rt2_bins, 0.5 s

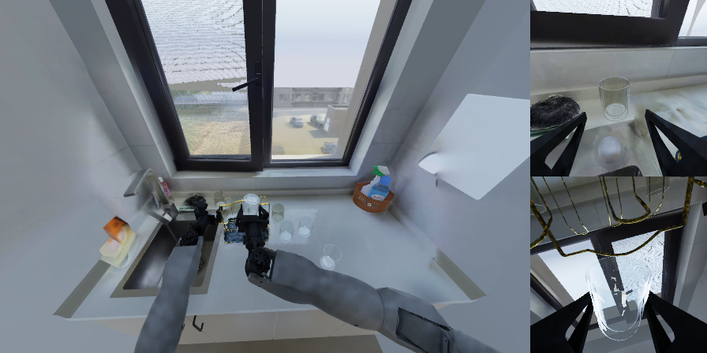R 560 115 237, 98 17 7, -18 96 23, 68. L 717 337 69, 98 -17 -7, -17 -99 0, 89. Base. Camera 152 60 674, 82 0 -58, 0 -100 0

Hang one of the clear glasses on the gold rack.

0 127 151 116 98 130 131 82 128 128 128 128 128 128 3 128 128 128
